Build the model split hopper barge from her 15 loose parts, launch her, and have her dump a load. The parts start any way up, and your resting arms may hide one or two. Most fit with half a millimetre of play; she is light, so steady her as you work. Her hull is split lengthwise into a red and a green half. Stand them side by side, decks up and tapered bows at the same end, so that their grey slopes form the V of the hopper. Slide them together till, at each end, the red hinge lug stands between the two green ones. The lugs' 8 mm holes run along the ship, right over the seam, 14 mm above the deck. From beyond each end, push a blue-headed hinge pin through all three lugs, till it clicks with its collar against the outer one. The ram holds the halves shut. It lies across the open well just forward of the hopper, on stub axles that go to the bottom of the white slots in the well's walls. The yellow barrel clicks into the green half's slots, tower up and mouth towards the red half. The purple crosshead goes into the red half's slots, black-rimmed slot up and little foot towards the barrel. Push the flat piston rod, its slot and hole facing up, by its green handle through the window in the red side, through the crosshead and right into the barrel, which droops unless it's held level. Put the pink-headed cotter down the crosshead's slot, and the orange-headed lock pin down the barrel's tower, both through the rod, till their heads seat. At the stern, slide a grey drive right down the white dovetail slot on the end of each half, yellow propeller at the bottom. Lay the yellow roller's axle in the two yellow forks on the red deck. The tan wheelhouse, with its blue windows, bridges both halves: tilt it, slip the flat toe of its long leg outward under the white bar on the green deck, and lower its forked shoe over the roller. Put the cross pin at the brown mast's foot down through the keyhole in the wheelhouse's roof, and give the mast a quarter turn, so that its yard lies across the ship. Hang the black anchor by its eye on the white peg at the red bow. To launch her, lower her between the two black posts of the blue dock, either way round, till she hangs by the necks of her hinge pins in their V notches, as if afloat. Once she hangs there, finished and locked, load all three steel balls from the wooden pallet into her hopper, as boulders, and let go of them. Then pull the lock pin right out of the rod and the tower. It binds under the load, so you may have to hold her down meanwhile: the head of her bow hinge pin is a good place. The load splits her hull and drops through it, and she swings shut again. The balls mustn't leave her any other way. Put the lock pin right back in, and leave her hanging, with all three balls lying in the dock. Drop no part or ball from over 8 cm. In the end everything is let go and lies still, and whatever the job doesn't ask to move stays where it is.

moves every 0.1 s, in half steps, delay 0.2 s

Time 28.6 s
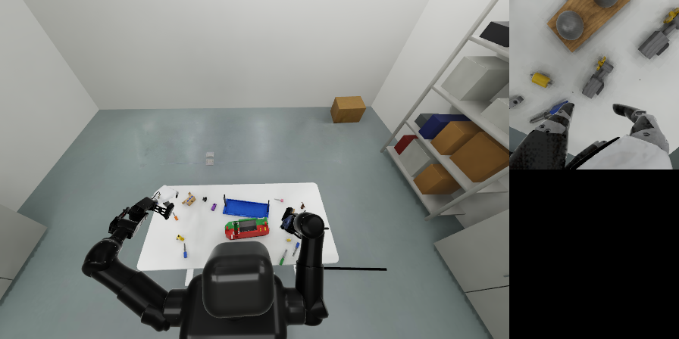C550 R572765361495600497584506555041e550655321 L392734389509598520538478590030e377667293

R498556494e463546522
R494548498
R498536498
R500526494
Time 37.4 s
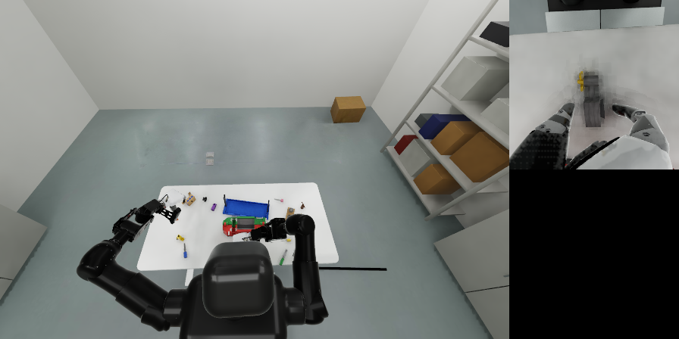C550 R487778334507599489400507500040e547672328 L403735382508599513544484588035e376665290

R589444548506524504500 L610502439487542517500
R604450562508532504500 L612502439491548517500
R606452565510536507500 L612504439495550516500
R608454563510538507500 L612506439503550514500
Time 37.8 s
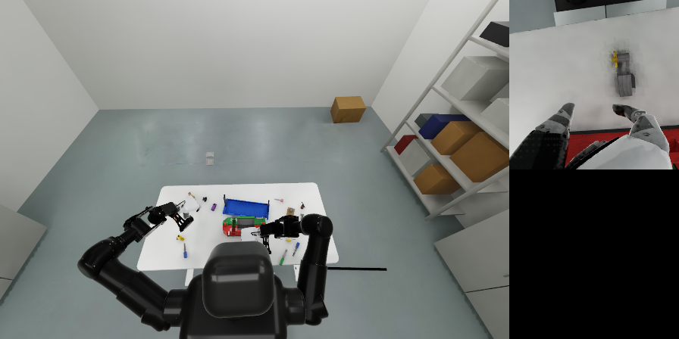C550 R500766340505599490401506511040e563664323 L425737368498600501569501573035e379661293

R608454563512542507500 L612506437507550510500
R607456561511544509500e588492433 L610506435514548507500
R607456561511546509500e584500431 L610506435518546503500
R611458559511548509500 L610508433518540499500
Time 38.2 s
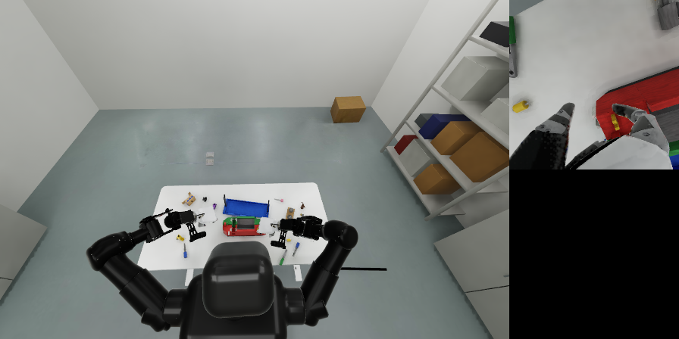C550 R521758351499600496407501537040e579659313 L447738355490599505589507545035e384659298

R611460557511546509500 L610508433520536495500
R611458559511546509500 L608510430521532491500e531520544
R611456561510546507500 L607514428519528489500e541530551
R611456559510544507500 L592522437515520491500
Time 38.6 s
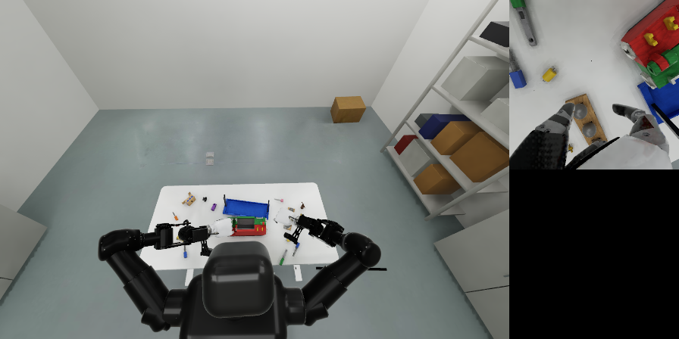C550 R542751363494600505423492564040e592659301 L468739342495597523598500521035e390659305

R611458559512540507500 L578528445510516493500
R611460557510538507500 L546534467504510496500
R609462555508534504500 L519538483
R595466548506526504500e513514489 L504524498
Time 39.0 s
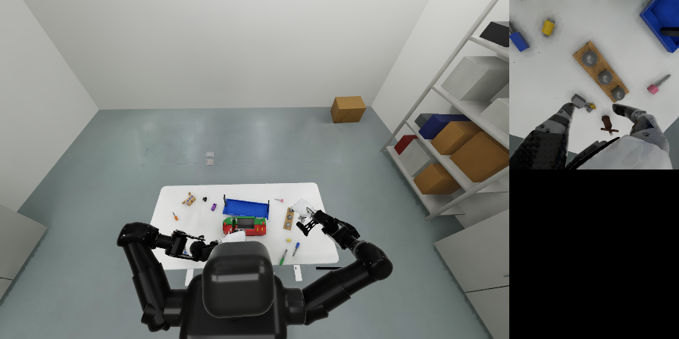C550 R564743375492599513446484583040e598660293 L485743332504594534599493508035e398665314

R582472541506520502500e510516497 L502508500
R565490524502516502500
R543494517500510502500
R517496509
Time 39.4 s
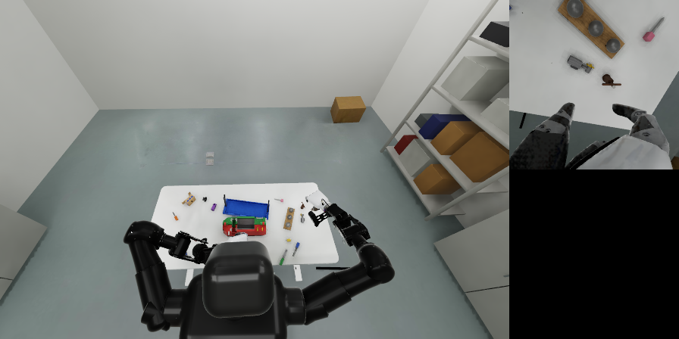C550 R581736384492598519461479590040e600662291 L486747331505594533600493507035e401668316

R504500502
hold
hold
hold
